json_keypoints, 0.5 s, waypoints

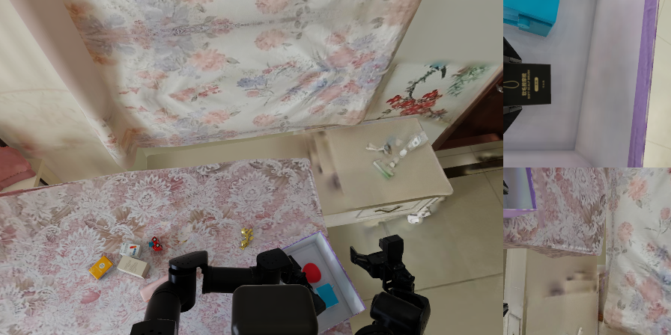R 348 -334 235, 77 22 -60, 25 -97 -4, 94. L 188 -152 40, -40 -25 -88, -54 84 0, 38. Camera 24 41 1359, 47 -1 -88, 0 -100 1
{"right": {"points": [256.6, -360.3, 307.4, 334.4, -278.5, 237.3, 362.5, -388.9, 232.5]}, "left": {"points": [235.5, -121.7, 145.7, 172.1, -127.7, 39.9, 203.4, -176.4, 39.8]}}

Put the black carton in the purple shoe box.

{"right": {"points": [256.4, -360.0, 307.2, 334.5, -278.7, 236.9, 362.3, -389.5, 232.5]}, "left": {"points": [234.4, -123.2, 140.1, 175.1, -135.5, 34.4, 198.4, -171.8, 34.3]}}
